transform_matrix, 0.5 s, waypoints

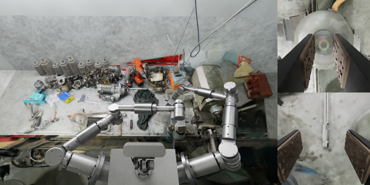R 571 -241 80, 10 18 -98, 85 -53 -1, 51. L 265 -260 346, -2 -23 -97, -100 1 2, 20. Camera -159 18 1373, 56 0 -83, 0 -100 0
right matrix: 0.525 0.845 0.104 0.571 0.826 -0.535 0.178 -0.241 0.206 -0.008 -0.979 0.080; gripper: 0.051
left matrix: -0.005 -1.000 -0.021 0.265 -0.973 0.010 -0.232 -0.260 0.233 0.020 -0.972 0.346; gripper: 0.020

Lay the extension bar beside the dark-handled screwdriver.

right matrix: 0.522 0.846 0.107 0.572 0.825 -0.533 0.188 -0.236 0.216 -0.010 -0.976 0.083; gripper: 0.050
left matrix: -0.011 -1.000 0.004 0.259 -0.978 0.010 -0.207 -0.267 0.207 -0.006 -0.978 0.327; gripper: 0.000
